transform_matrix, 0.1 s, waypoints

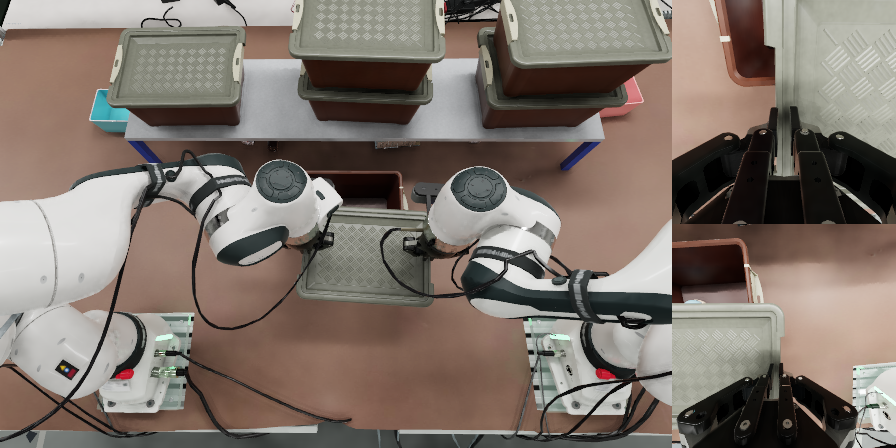R 174 -149 183, 0 0 -100, -8 -100 0, 12. L 193 119 183, 0 0 -100, -7 -100 0, 12. Camera -43 32 1036, 32 2 -95, 0 -100 -3
right matrix: 0.997 -0.079 0.002 0.174 -0.079 -0.997 -0.002 -0.149 0.003 0.002 -1.000 0.183; gripper: 0.012
left matrix: 0.998 -0.069 -0.003 0.193 -0.069 -0.998 -0.001 0.119 -0.003 0.001 -1.000 0.183; gripper: 0.012

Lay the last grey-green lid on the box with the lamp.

right matrix: 0.999 -0.032 -0.007 0.252 -0.032 -0.999 0.003 -0.113 -0.007 -0.003 -1.000 0.183; gripper: 0.000
left matrix: 0.994 -0.113 -0.003 0.259 -0.113 -0.994 0.004 0.155 -0.004 -0.004 -1.000 0.183; gripper: 0.000
